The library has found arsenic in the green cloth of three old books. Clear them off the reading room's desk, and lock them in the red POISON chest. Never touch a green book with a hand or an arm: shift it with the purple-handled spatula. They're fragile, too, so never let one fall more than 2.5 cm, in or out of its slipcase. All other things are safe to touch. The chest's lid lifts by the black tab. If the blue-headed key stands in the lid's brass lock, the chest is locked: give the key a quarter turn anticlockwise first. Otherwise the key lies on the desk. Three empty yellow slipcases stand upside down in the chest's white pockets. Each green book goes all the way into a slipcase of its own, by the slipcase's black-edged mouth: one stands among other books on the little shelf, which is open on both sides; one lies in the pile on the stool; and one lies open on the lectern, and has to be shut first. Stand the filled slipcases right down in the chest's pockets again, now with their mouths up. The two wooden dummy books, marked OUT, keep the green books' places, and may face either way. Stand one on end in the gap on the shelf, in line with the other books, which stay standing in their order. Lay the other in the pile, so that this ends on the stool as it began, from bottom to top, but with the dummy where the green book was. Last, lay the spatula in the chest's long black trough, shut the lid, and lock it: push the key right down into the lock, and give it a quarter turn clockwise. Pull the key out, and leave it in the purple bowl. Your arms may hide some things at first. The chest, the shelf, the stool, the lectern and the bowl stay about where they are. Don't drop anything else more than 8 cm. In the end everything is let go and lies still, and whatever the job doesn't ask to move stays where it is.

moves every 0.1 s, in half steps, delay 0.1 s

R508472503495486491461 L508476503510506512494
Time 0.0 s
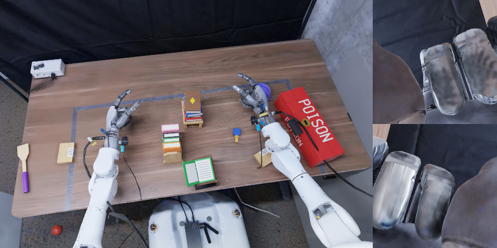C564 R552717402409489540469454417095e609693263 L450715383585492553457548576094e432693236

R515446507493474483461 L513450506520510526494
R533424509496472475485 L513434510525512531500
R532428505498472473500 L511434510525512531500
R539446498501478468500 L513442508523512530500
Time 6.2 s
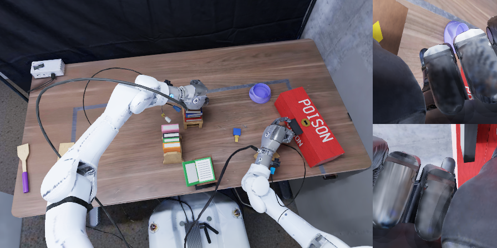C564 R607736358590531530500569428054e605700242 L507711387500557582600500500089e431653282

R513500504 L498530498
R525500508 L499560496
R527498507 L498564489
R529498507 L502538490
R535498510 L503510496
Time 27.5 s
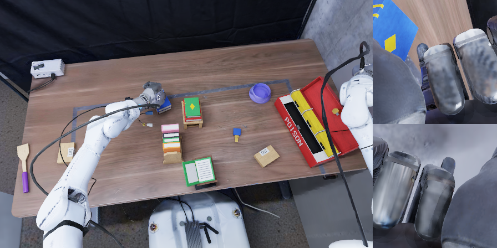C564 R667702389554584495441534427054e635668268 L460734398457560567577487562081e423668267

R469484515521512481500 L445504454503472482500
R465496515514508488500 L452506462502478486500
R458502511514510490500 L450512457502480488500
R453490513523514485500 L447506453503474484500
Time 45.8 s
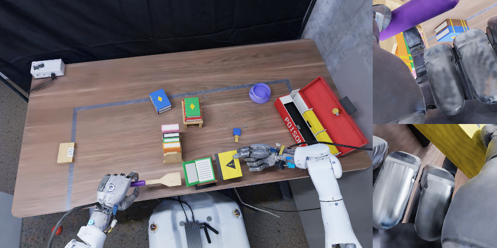C564 R546729327404502472506404472028e612698236 L457723301515594530481473594015e406643175

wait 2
L512498502502494498490
L524498504503486496490
L530492501503488496490
L530484503503494496490
L524478502
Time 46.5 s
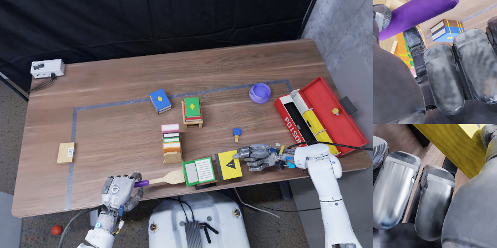C564 R546729327404502472506404472028e612698236 L460723301515594532473473592015e406645175

L520476499
L520478499
L520482501
L524484502
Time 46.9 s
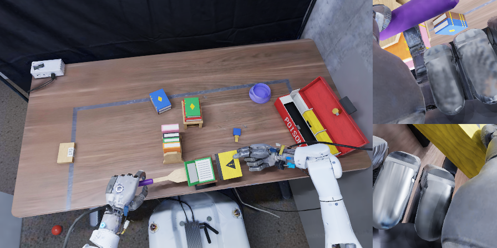C564 R546729327404502472506404472028e612698236 L464719301515593532472473592015e406645175

L528486503
L530488505
L530492505
L529494507
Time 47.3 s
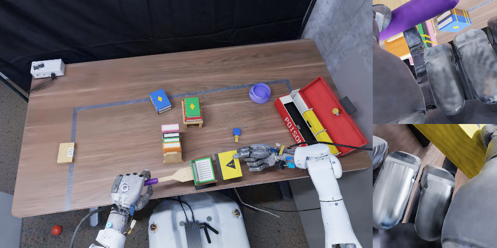C564 R546729327404502472506404472028e612698236 L469717301515594532472473592015e405647178

L525496508
L521496508e505526505
L511496506e509524493
L509496508
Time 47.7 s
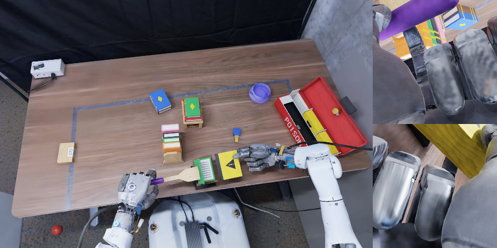C564 R546729327404502472506404472028e612698236 L474717301515594532473473592015e405650181

L509498510
L513500508
L513500508
L509498506e509518497
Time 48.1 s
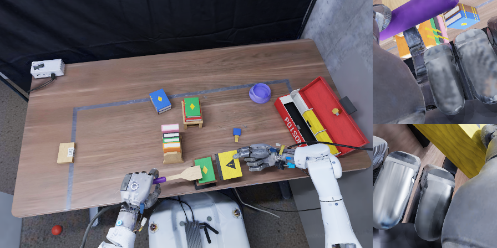C564 R546729327404502472506404472028e612698236 L476717302515594532472473592015e405653182

L503496505e508512491
L497496504
hold
hold
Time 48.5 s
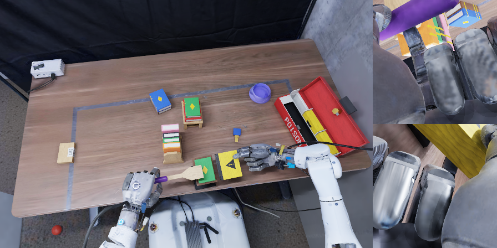C564 R546729327404502472506404472028e612698236 L477717302515593532473472592015e406654181

hold
hold
L470504495
L441506490
L429512486
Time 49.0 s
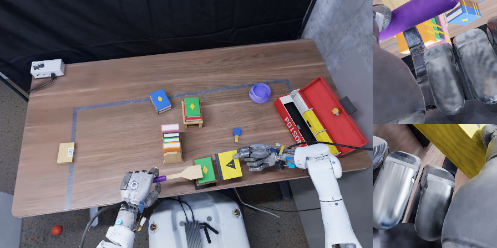C564 R546729327404502472506404472028e612698236 L472716303516593534474471592015e406652179

L443532489
L458542495
L469538501
L491528507
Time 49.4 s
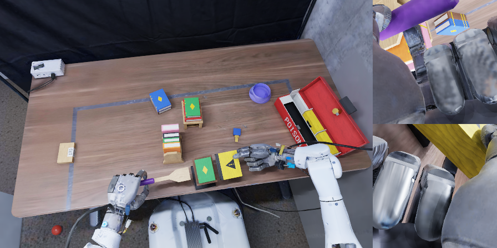C564 R546729327404502472506404472028e612698236 L464721301515593533473472592015e407649175

L507522509
L514516510
L511512510
L509510510
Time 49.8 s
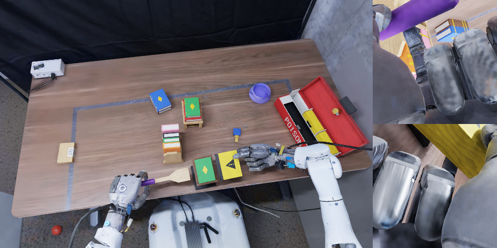C564 R546729327404502472506404472028e612698236 L466726303516593532472473592015e407651178

L507510509
L509510510
L509508510
L505504507
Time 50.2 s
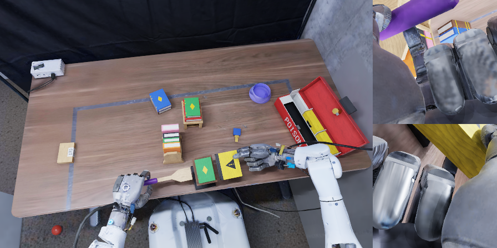C564 R546729327404502472506404472028e612698236 L467728303516593532472473592015e406654180

L499502506e504510499
L497502504e505508495
hold
hold
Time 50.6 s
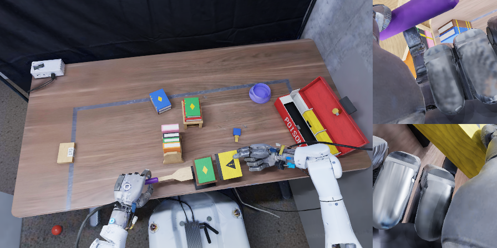C564 R546729327404502472506404472028e611698236 L467728304515593533473472592015e407655181

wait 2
R494500497500500498490 L504500501
R490500496501502496490 L510500502
R488500496 L514498502
R491500494500500498490e511494496 L518496503
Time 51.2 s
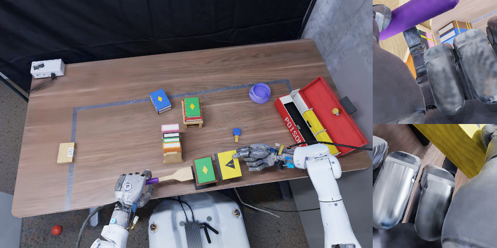C564 R545729327404504473504404472028e612698236 L468729304515594532473473592015e407656181

R493500495e515494496 L517496505
R495502495501500496490 L517496505
R495502495 L515494507
R497500495 L517494505
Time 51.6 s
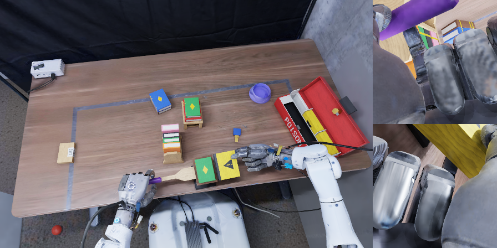C564 R544729327404506473502404471028e613697235 L471729305514594532473473592015e407658182

L520494503
R500500500 L500500500500500500490
R500500500 L500500500
hold
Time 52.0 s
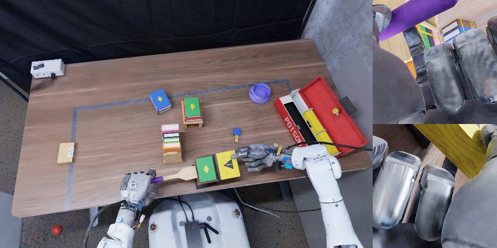C564 R544729327404506474502404471028e613697235 L471729305514594532472472592015e408659182

hold
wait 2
R496498497 L498498500
R492496497 L496498499
R494498497 L496496497
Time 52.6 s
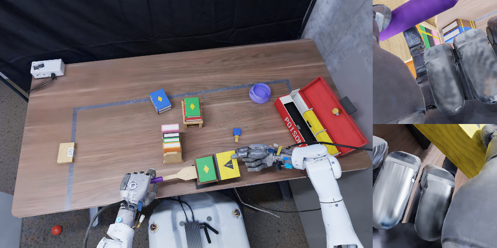C564 R544729327404506473502404471028e613697235 L471729305514594532472472592015e408659182

R496498497 L496496497498500500490
R496500497 L498494498
L500492498498500498490
L509496497
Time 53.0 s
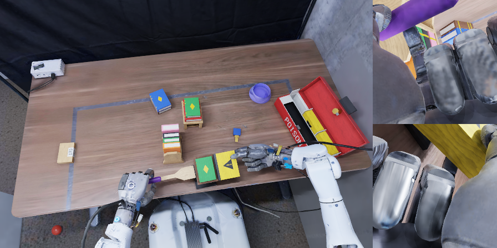C564 R544729327404506473502404471028e613697235 L470729305514594531472473592015e407658182

Re508496499 L514498500
Re510494500 L518496503
L517494507
L519494505
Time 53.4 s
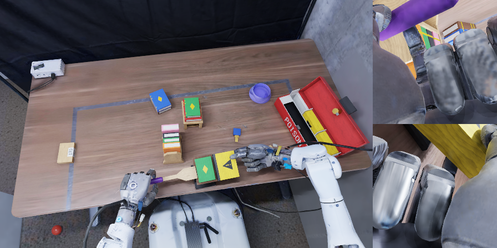C564 R543729327404506473502404471028e613697235 L472729305514594531472474592015e408659183

L519494505
L519494507
L517494507
L517492507
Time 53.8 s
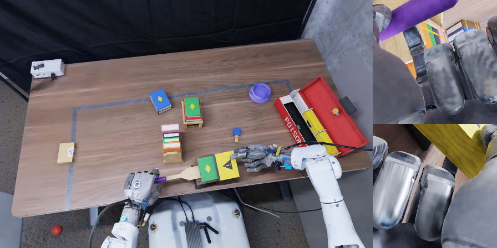C564 R543729326404506473502404471028e614697235 L475730305514594530472474593015e408662184

L519492505
L519494505
L519494507
L517494507
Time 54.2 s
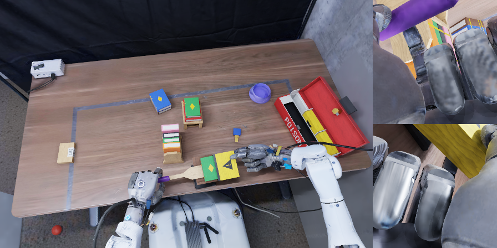C564 R543729327404506473502404471028e614697235 L478730306514594530472474593015e410665185

L517492507
L513494504
L515494505
L515494505
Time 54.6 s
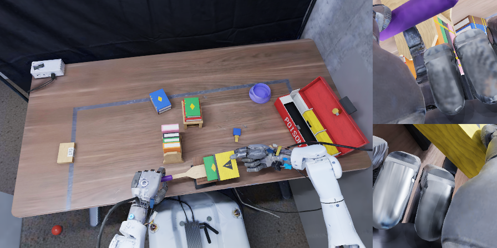C564 R543729327404506473502404471028e614697235 L481729307514594531472474592015e411668185

L519494505
L517494507
Re510494500 L519494507
Re512494500 L517494507
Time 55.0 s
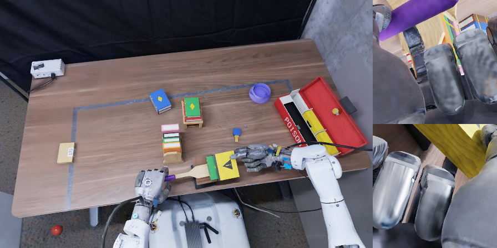C564 R543729327404506473502404471028e614697235 L484729307514594531472474593015e413671186

L517494505
L517494505
L517496505
L517496507
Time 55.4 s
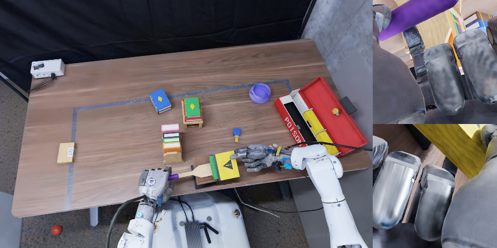C564 R543729327404506473502404471028e615696235 L486729308514594531472474592015e415674186

L517496507
L515496507
L515498505
L515498505
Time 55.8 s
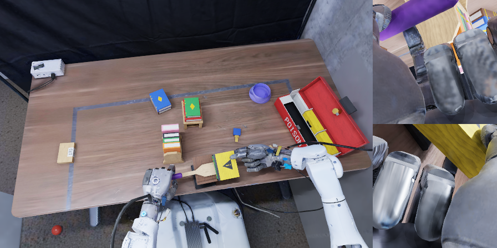C564 R543729327404506473502404471028e615696235 L490729309514594531472474592015e417677187

L515498505
L512498504
L506498503
hold
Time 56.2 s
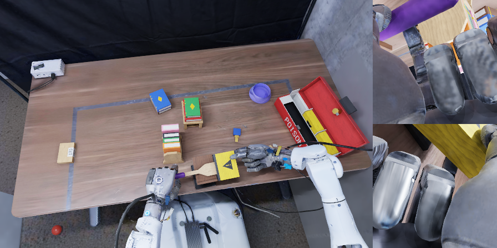C564 R543729327404506473502404471028e615696235 L492729309515594531472474592015e418679188

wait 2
R517498507 L470492497
R532498513502502500490 L442484493
R539498519 L431480489502502502490
R537490536508508503490 L451472502500510498490
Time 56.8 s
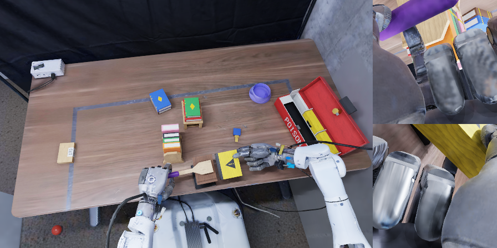C564 R547729328404506474502404471028e616695236 L485727309516594532471474592015e414673187

R535484556513514506490 L465464518501514494490
R526484551511514506490 L474464524505512497490
R521484554512514504490 L482472538503512496490
R520480564515518505490 L494472552501514492490
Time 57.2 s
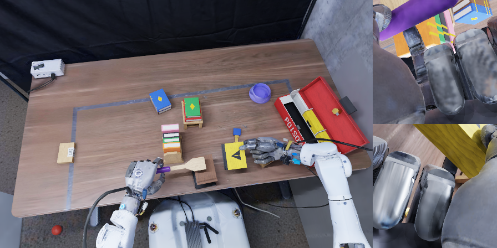C564 R553727338402505482502407463028e615696236 L479720313524592530478475594015e406662190

R521478572519520505490 L490460573506516491490
R515484547512514504490e487506504 L491468555507510495490
R516486541512514502490e490504500 L483468554504506499490
R519486548514516500490 L485466556501510496490
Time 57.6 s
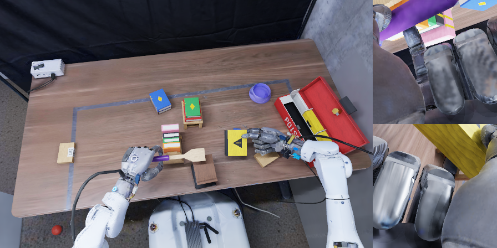C564 R556724348400503493500411455028e611698237 L478716322530591530483474595015e404662195

R520486554516518503490 L478458571503510494490e494514548
R514490541512514502490 L480464558505506497490e500516536
R516490539512514500490 L478466557502504498490
R519488542514516498490 L478468561498506498490
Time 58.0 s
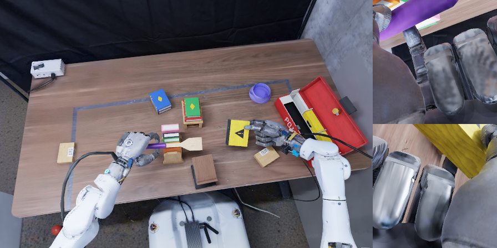C564 R559722356400503503496415447028e607700236 L475710332534590528488475596015e403664203

R522486548518520499490 L470462574498506500490
R515490533512514500490 L476466557
R516494529512514500490 L474470559500502500490
R523494534514516498490 L474482563496504499490
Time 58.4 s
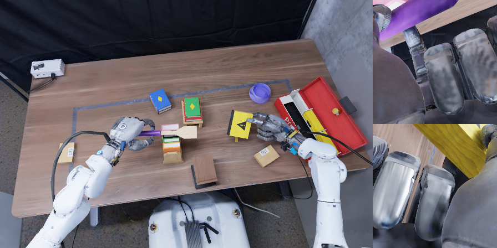C564 R563720365401503516488422438028e601702235 L470706344536590523492479597015e403665214

R524494536517520497490 L463480575496502501490
R516498525511514498490 L474476559
R515500519511512498490 L476486557498500502490
R522500524513516496490 L474506559493500505490
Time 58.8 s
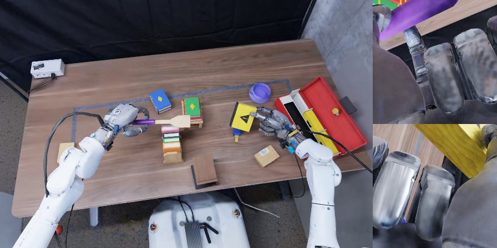C564 R566719370404503526479429433028e596703233 L464706354535592519493483598015e404667224

R524500526515520494490 L466510571491498505490
R515502517511514498490 L479496553
R514504512509512497490 L482506548497498504490
R520504515511516494490 L480528547493498507490
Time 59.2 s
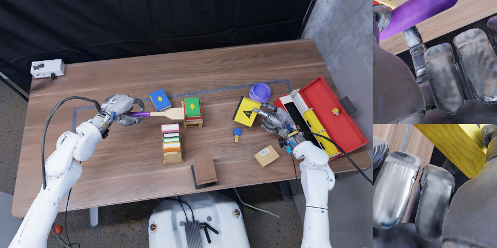C564 R571719375407503537470436430028e592704231 L458709365531594515492487599015e406669234

R522504516515520492490 L477542555489496506490
R513506508511512496490 L487520542493498503490
R513510504509512495490 L492524537495498503490
R523508508511516492490 L490542539493496505490
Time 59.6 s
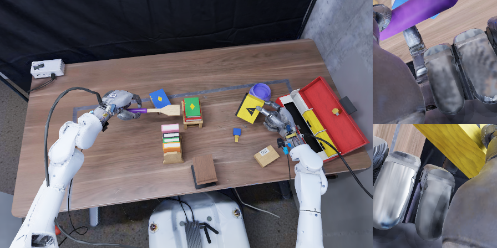C564 R575719377412504548459444428028e588704229 L454717373527596509490493599015e410670243

R523510506511520492490 L489558541489494506490
R514510502507514495490 L497536530493498503490
R518512499511516492490 L516530529495498503490
R531514499516522486490e490498486 L527544531493496505490
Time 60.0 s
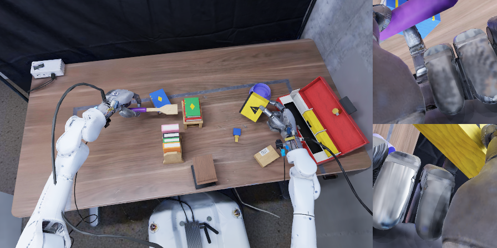C564 R579720378418504557448452429028e585704227 L452726378523597504487499599015e413672250

R523518496510518489490e496498487 L531536523494498501490
R522526487508518487490 L520512511
R535522483515524482490 L505496505
R538536478511526480490 L502496502
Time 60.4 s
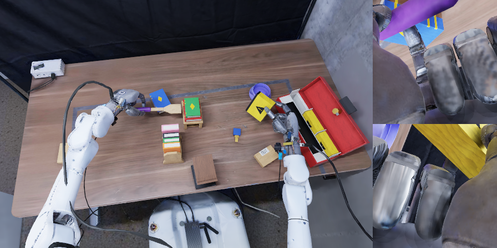C564 R586722377430505571431467435028e583704225 L456732381522598501486502599015e417673254

R534546475506524479490
R523552482499514484490e513500494
R512560488494506487490e522500500
R503552494490498488490
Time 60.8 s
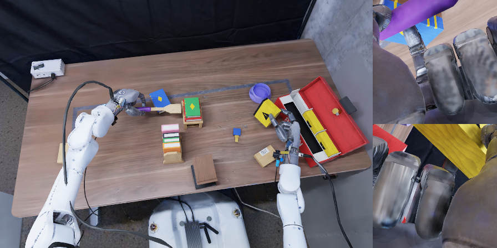C564 R592732373440513579421477443028e582704223 L456732381522598501486502599015e417673255

R496544497487496490490
R500526498480494485490
R501516496475492482490
R503512492471492479490
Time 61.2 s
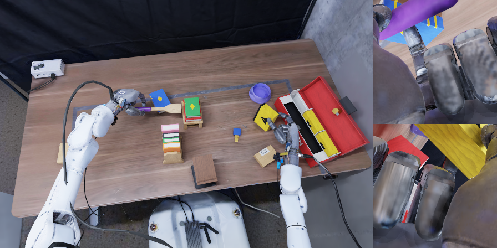C564 R592737373439528574421478443028e586703222 L456731381522598502486502599015e417673255

R504516488467492476490
R502514488468490474490
R500508490470488475490
R497504493474484473490
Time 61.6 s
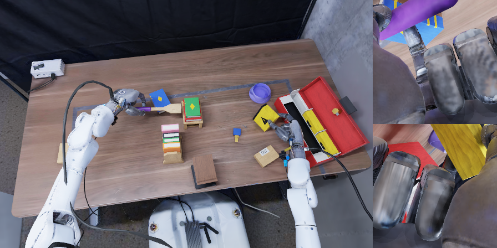C564 R593739372441554561421480442028e592702221 L456731381522598502486502599015e417673255

R499506496476480474490
R498506498478476474490
R498506500480474474490
R500506502484472475490
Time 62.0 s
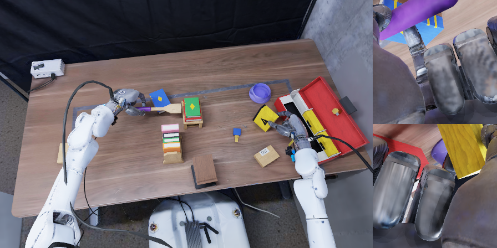C564 R593739372444570545427484434028e602701224 L456731381522598502486502599015e417673255

R500506502485470477490e573474536
R500506502487468478490e573470538
R499506504488468476490
R499506504490468476490
